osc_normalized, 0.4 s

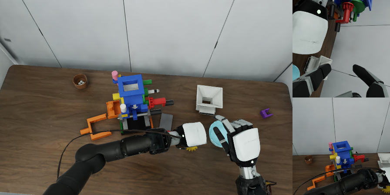R 383 -259 268, 73 47 -49, 43 23 87, 37, tips -6 128 182, -7 183 178, -16 123 108, -30 128 112, -51 130 118. L 370 -214 61, 1 3 -100, 4 -100 -3, 58, tips 52 122 170, 48 199 164, 39 129 100, 54 131 101, 76 130 103. Camera 102 -56 1005, 44 4 -90, 8 -100 0

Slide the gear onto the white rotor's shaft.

[-0.212, 0.202, 0.108, -0.205, -0.270, 0.105, 0.09, 0.000, 0.000, 0.000, 0.000, 0.000, 0.000, 0.000, 0.000, 0.000, 0.000, 0.000, 0.000, 0.000, 0.000, 0.000, -0.116, -0.025, 0.138, -0.292, 0.306, 0.038, 0.76, 0.000, 0.000, 0.000, 0.000, 0.000, 0.000, 0.000, 0.000, 0.000, 0.000, 0.000, 0.000, 0.000, 0.000, 0.000]
